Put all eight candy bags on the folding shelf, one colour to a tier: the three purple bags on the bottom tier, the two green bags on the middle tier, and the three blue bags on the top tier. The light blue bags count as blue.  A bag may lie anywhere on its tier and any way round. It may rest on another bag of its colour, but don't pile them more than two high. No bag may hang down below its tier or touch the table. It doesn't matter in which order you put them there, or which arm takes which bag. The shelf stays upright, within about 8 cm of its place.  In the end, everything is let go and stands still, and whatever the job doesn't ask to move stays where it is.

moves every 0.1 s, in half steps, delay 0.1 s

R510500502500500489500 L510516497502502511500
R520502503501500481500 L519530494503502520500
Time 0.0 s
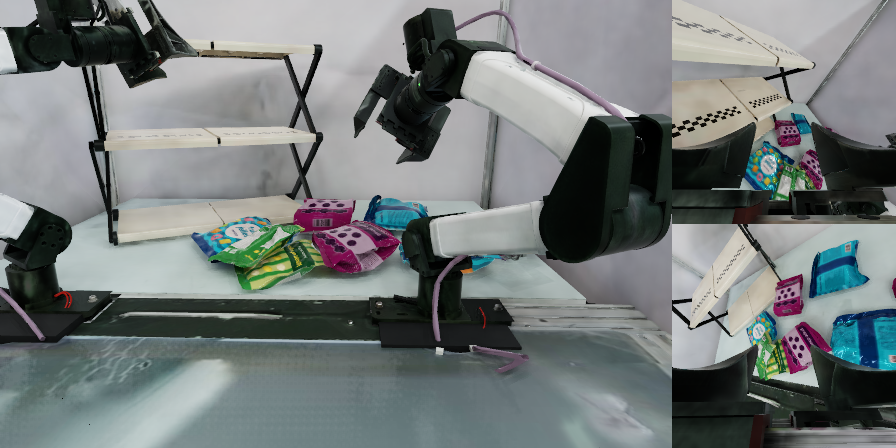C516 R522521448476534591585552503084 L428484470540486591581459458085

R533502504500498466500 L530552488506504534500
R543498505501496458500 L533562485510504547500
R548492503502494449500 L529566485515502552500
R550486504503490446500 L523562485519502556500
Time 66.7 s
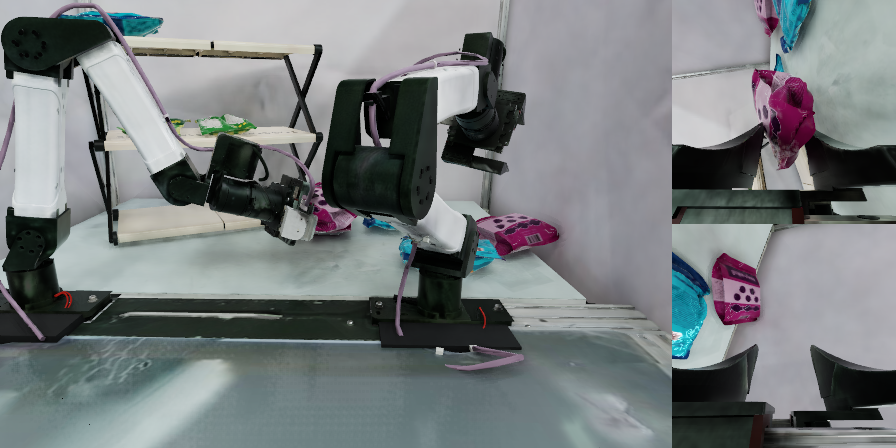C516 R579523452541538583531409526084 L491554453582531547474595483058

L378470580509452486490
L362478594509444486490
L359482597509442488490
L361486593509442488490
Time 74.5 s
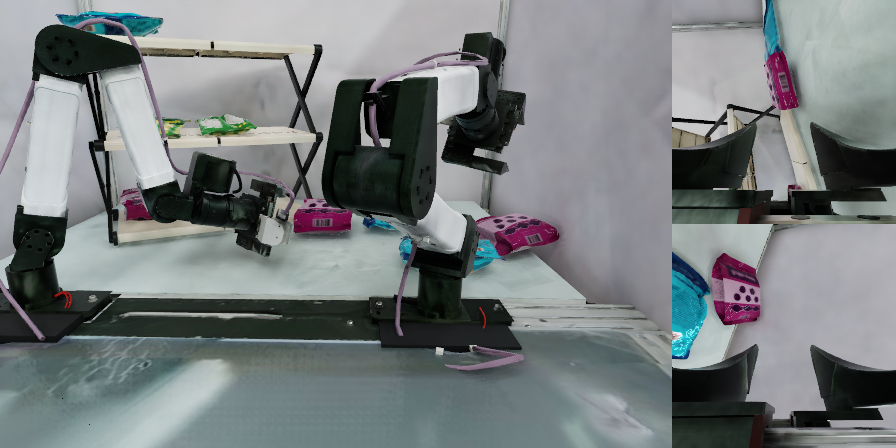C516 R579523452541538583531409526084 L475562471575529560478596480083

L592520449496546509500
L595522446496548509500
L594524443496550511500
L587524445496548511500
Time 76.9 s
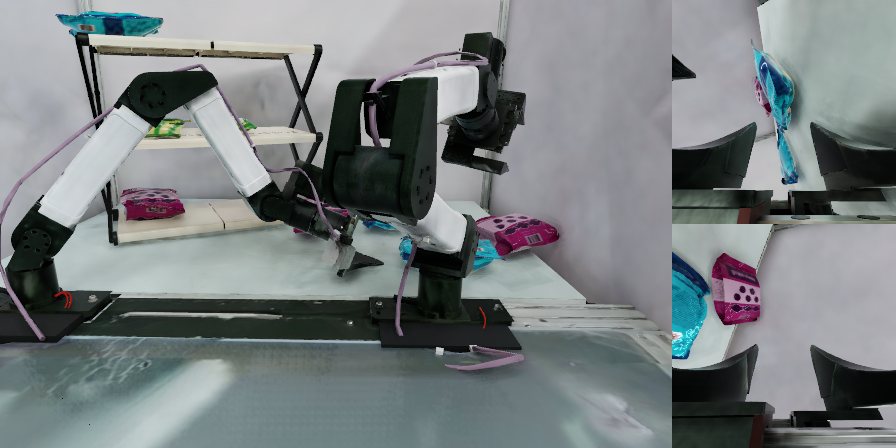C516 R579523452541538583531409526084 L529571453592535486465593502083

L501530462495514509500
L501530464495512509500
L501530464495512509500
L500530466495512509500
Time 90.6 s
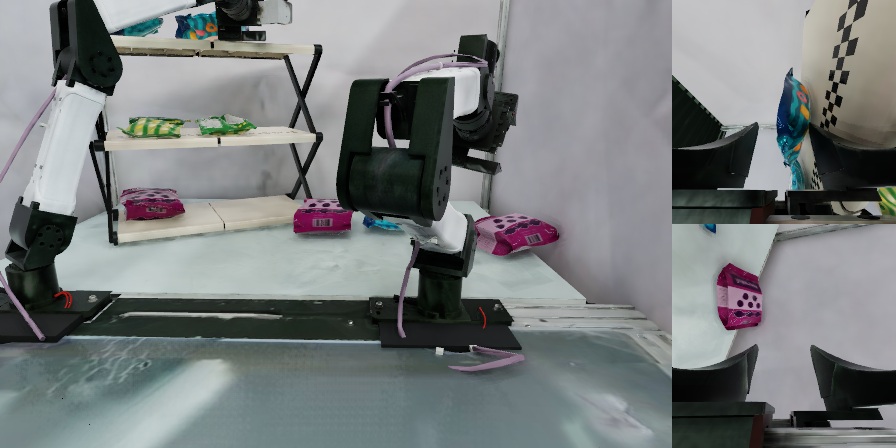C516 R575524456535538585529409529084 L442458527501505600501600495078

R455552545496498500500 L478518398494484500506
R476530530 L475520429494482498500
R475526527503506499500 L452502433498480493500
R468526529504504500500 L430484431502478488500
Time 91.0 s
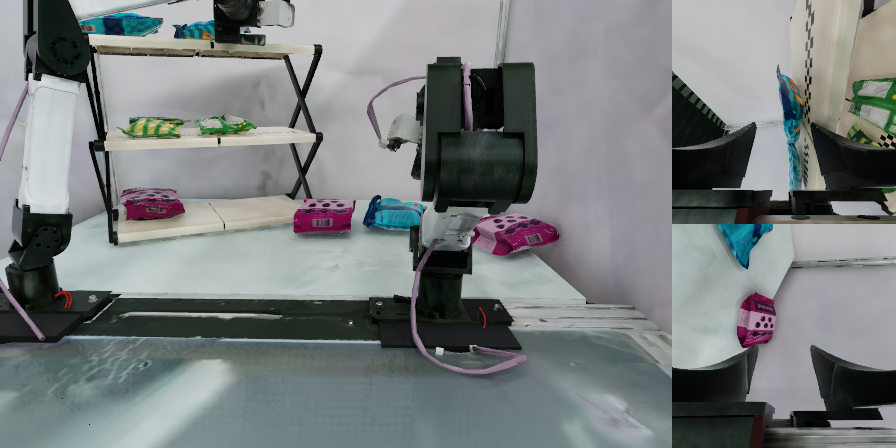C516 R565532463527543586527411536084 L446461514502510600497599490084

R450536537504500500500 L414478417501478485500
R459532530 L421476426502480488500
R462528526503504499500 L413474429503480486500
R460522526507504498500 L406474433506480483500
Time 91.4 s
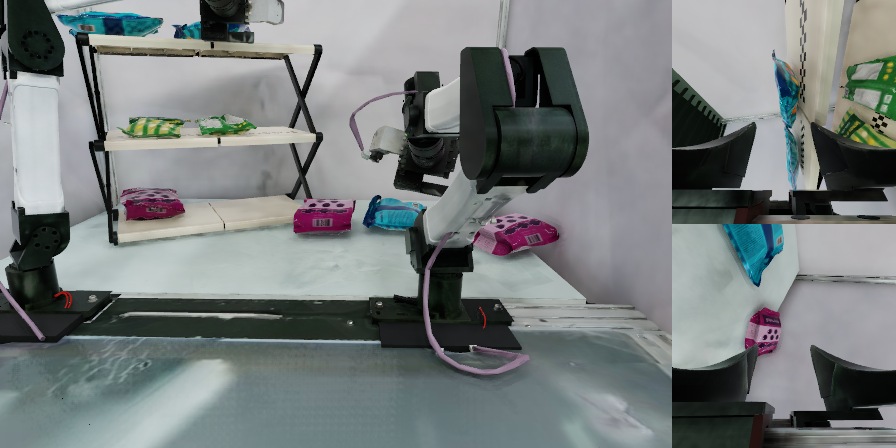C516 R557538468523545586525411539084 L440461506498513599498599487084

R443530532505500498500 L393476426507480481500
R455526524 L403468434510482480500
R457528523504504500500 L399464434510482478500
R454524521509504499500 L397472438510480478500
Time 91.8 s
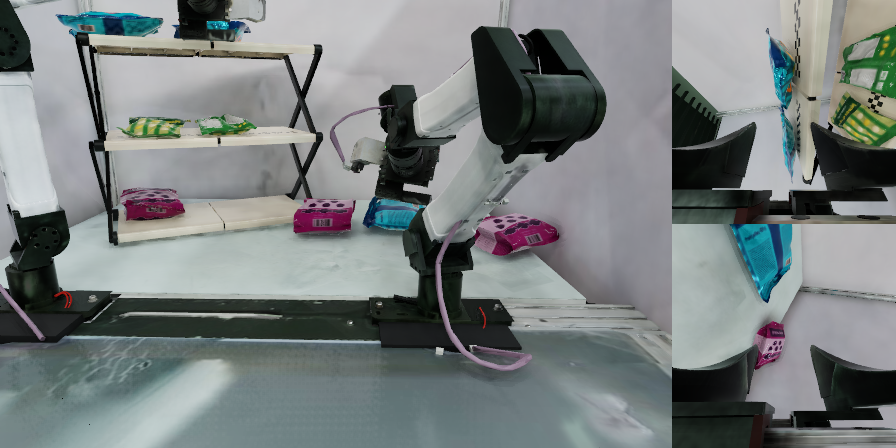C516 R548544473520546586521412543084 L431461497496515599501599485084

R438524524511500500500 L393490439507480481500
R452520519508502501500 L406490450506480483500
R453520517508504501500 L399492451507480481500
R451516518511504500500 L394496452508480479500
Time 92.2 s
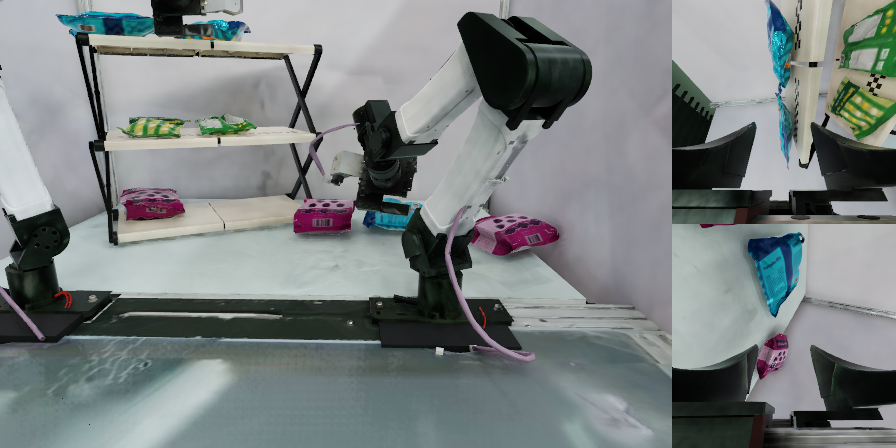C516 R538549477517547587517412544084 L421461490494516599505599484084

R433524520511502500500 L387510449507478481500
R448516515511502500500 L405500456509482482500
R449508517512504502500 L410502460510484480500
R444500519516504504500 L411510463508484479500
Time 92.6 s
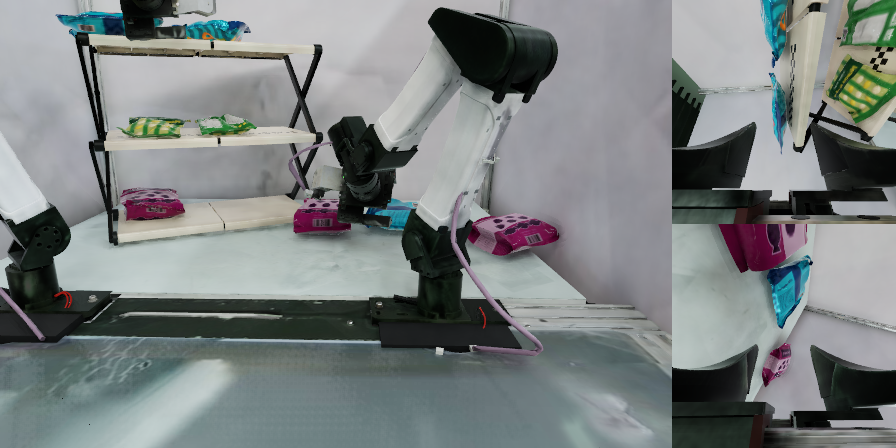C516 R528555479514547587513412546084 L409464484489517598510598484084

R428508522515502501500 L403526464505484481500
R439500520514504503500 L420516468506486483500
R438496522516504504500 L423516467509488482500
R436494523518504504500 L426522470509488482500
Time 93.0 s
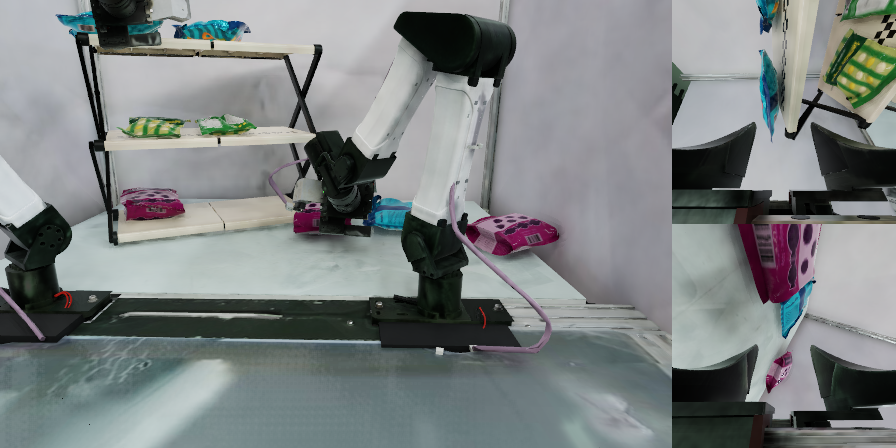C516 R518561480513546588509411546084 L397468479485519597515597483084

R423504524516502504500 L415536470507486481500
R438502517512502502500 L431522474509486482500
R442502519514504503500 L437522474511488481500
R442502519514504503500 L440528478511490483500
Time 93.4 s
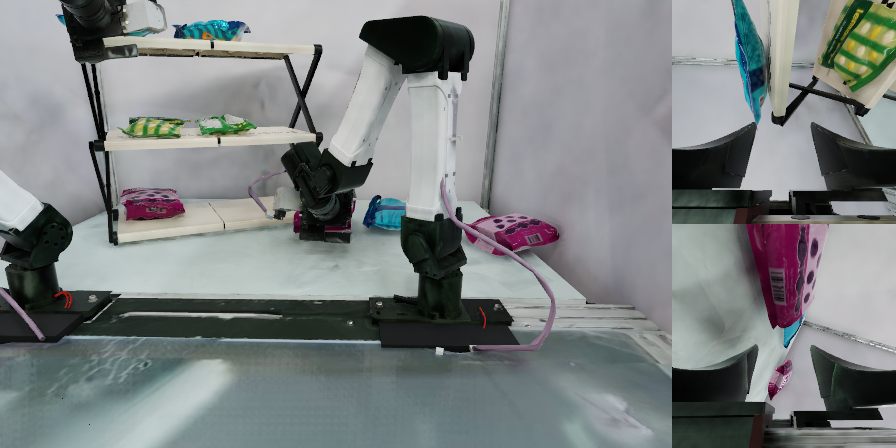C516 R507564483511544589507410544084 L387475475481522596520596481084

R428512520515502501500 L427544477509486482500
R443510515513502500500 L441522482513488483500
R455512517512502502500 L448520485516490485500
R466514522511504504500 L451522488516492485500
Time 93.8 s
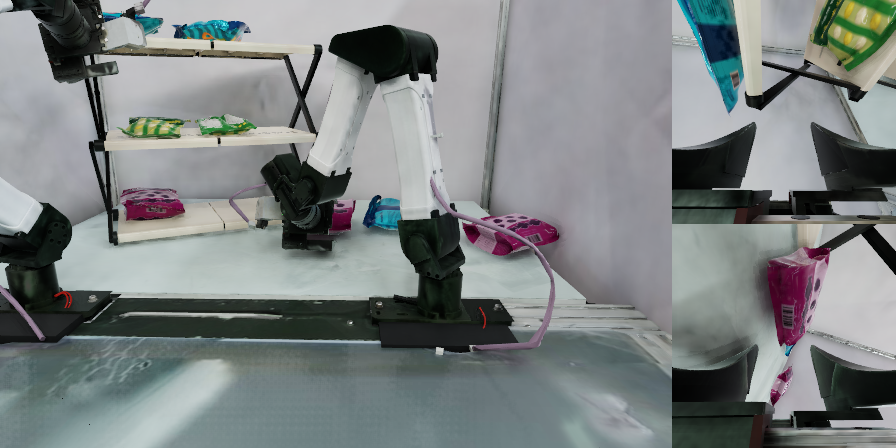C516 R498569485509542590504409542084 L377484472476527593525594479084

R466522528512504502500 L440538484516488485500
R471518521510502502500 L453520489516490487500
R481510512506500502500 L460518493519492488500
R489512502 L461518496519494488500
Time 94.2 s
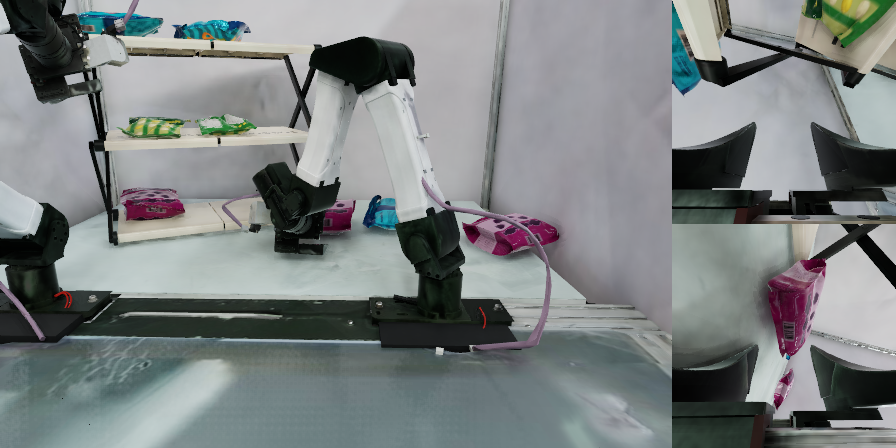C516 R494571489511536592506407536084 L369494468472531591532592479084

R490512498 L453526493519490490500
R490512498 L458516493518490492500
R490512498 L472502500521494495500
R490512498 L476494502522496498500
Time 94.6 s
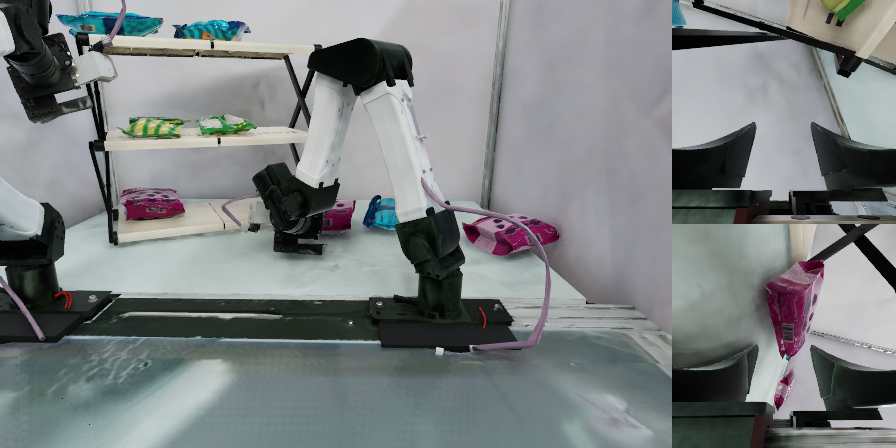C516 R494571489511536593506407535084 L363503466470534589538590478084

R490514498 L477492500522494500500
R490512498 L477486500521494501500
R491512496 L478480500521494501500
R493512497 L478478500520492503500
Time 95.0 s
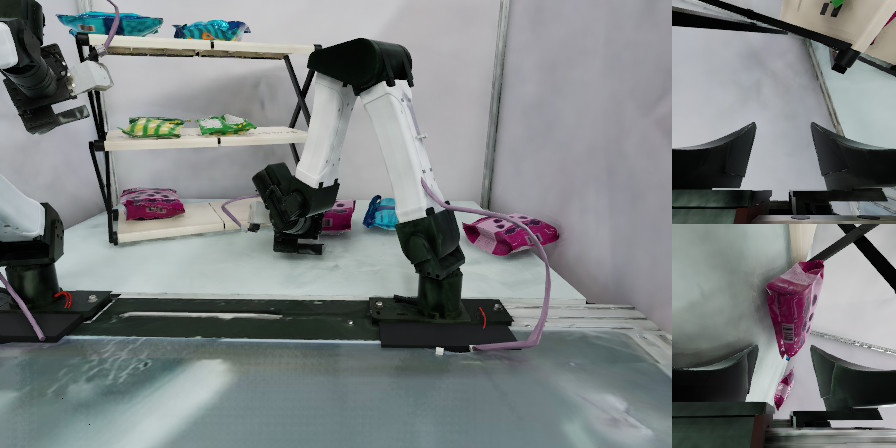C516 R494571489511536593506407535084 L361508466471535589541589479084

R493512497 L477478500520492503500
R493512497 L478480500518492504500
R493512497 L477480498518492504500
R493512497 L479474499519492505500
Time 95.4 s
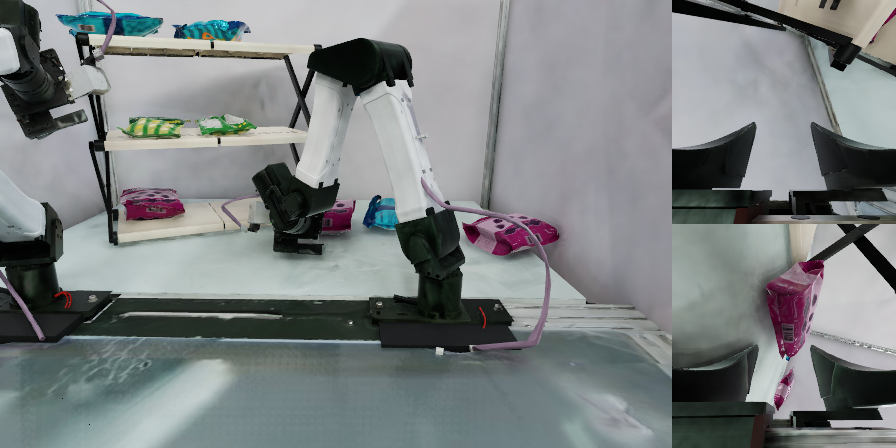C516 R494571489511536593506407535084 L360510466471535589543588479084

R493512497 L483470500519492505500
R495512496 L485466501519492507500
R495512496 L485464501519492507500
R495512496 L485466501519492507500
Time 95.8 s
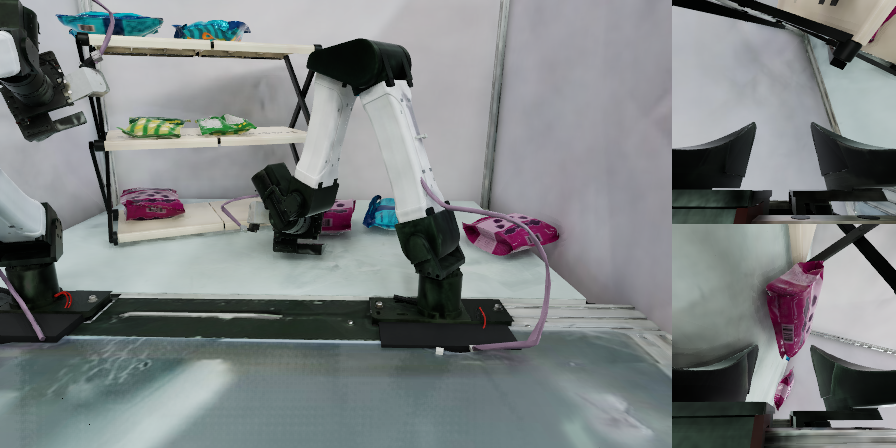C516 R493571489511536593506407535084 L359511466471535589543588480084

R495512496 L485466501519492507500
R495512496 L485466501519492507500
R495512496 L485466499517492506500
R495512496 L485466499517492506500
R495512496 L485468499517494506500
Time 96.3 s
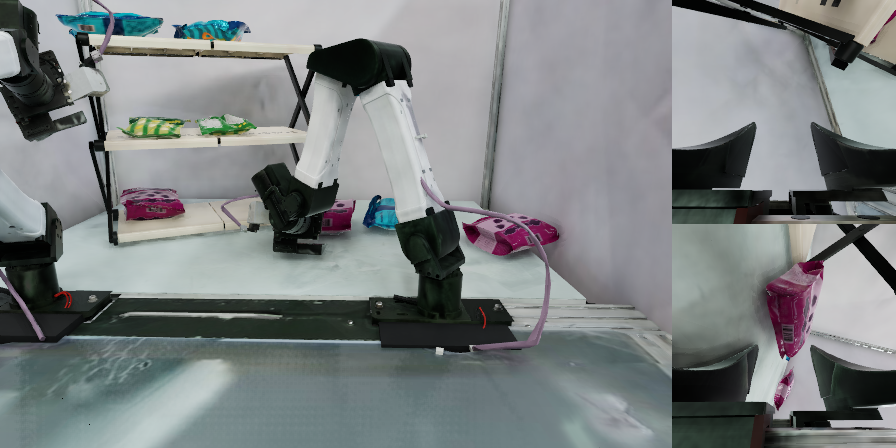C516 R493571489511536593506407535084 L359510466471534589543588481084

R495512496 L487470501515494506500
R495512496 L485472499515492506500
R495512496 L487472500513494505500
R495512496 L487474500513494505500
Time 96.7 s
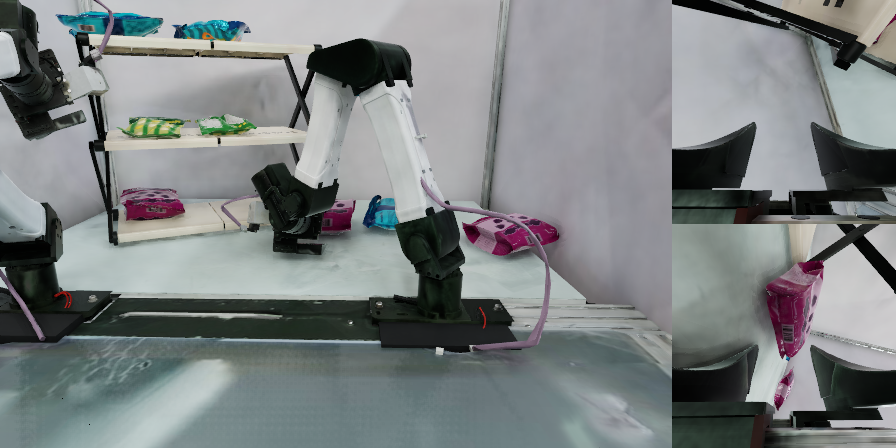C516 R493571489511535593506407535084 L359510466470533590543589482084

R495512496 L487474500513494505500
R495512496 L487474500513494505500
R495512496 L487474500513494505500
R495512496 L487474500513494505500
R495512496 L489476500511494504500
R495512496 L491482501509494504500
R495512496 L494490500506496502500
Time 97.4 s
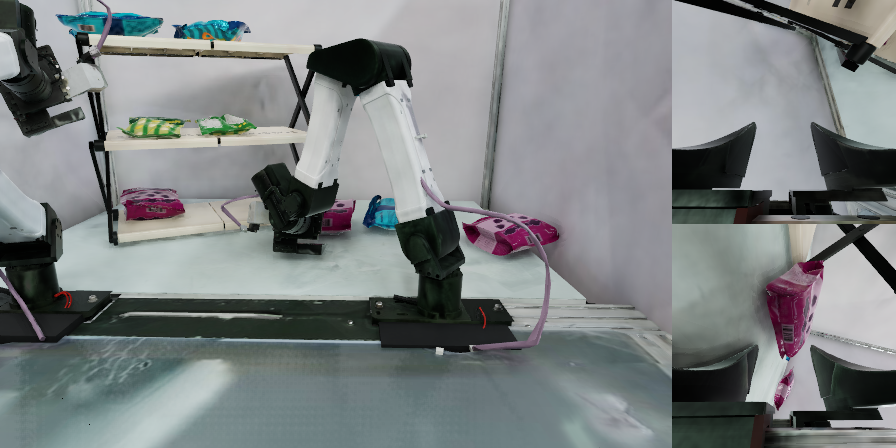C516 R493571489511535593506407535084 L358508466469529591542590486084

R495512496 L494496500
R495512496 L496498499
R495512496 L496498499
R495512496 L496498499
